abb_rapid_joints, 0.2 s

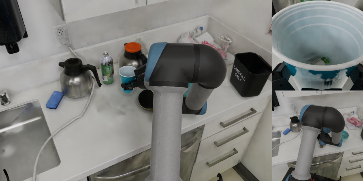R joints -185 -46 109 -200 -47 -30, 695 248 79, 59 64 -50, 72 -69 -4, 75. Camera -329 219 922, 75 -1 -66, -1 -100 0
MoveAbsJ [-184.5,-46.5,109.1,-200.0,-46.9,-29.8], vmax, fine, tool0;
g_MoveTo 75.1;

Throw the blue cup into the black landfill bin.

MoveAbsJ [-187.0,-46.9,110.3,-202.0,-45.3,-21.4], vmax, fine, tool0;
g_MoveTo 75.0;
